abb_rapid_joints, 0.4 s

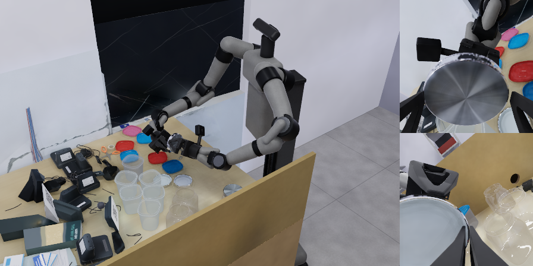R joints -17 12 -23 -81 33 31 -75, 471 93 225, -15 99 8, 79 17 -59, 4. L joints -30 66 -58 -103 7 -38 -3, 434 96 249, 47 -87 -13, -73 -30 -62, 90. Camera 846 1494 1302, -29 -77 -56, -94 35 0
T_ROB_R: MoveAbsJ [-17.5,11.7,-23.3,-80.7,33.0,31.0,-75.3], vmax, fine, tool0;
T_ROB_R: g_MoveTo 4.1;
T_ROB_L: MoveAbsJ [-30.5,65.6,-58.3,-103.0,6.9,-38.1,-3.2], vmax, fine, tool0;
T_ROB_L: g_MoveTo 90.0;

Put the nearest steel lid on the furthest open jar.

T_ROB_R: MoveAbsJ [-18.0,11.5,-23.3,-79.8,32.5,30.8,-75.9], vmax, fine, tool0;
T_ROB_R: g_MoveTo 0.0;
T_ROB_L: MoveAbsJ [-30.6,65.5,-58.7,-103.4,6.7,-37.1,-2.3], vmax, fine, tool0;
T_ROB_L: g_MoveTo 74.1;
